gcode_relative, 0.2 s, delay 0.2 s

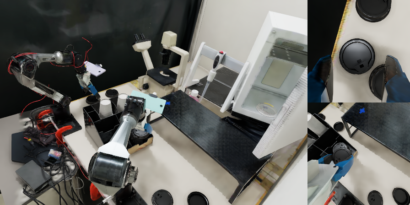R 203 -137 148, 49 33 -81, 53 -85 -2, 74. L 207 340 53, 38 10 -92, 27 -96 0, 96. Camera -299 -654 847, 59 54 -60, 74 -67 12

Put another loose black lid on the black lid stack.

T1 G91 G1 X0.2 Y-0.3 Z0.0 A0.0 B0.0 C0.0 S69.0
T2 G91 G1 X0.6 Y-0.2 Z0.6 A0.0 B0.0 C0.0 S96.2
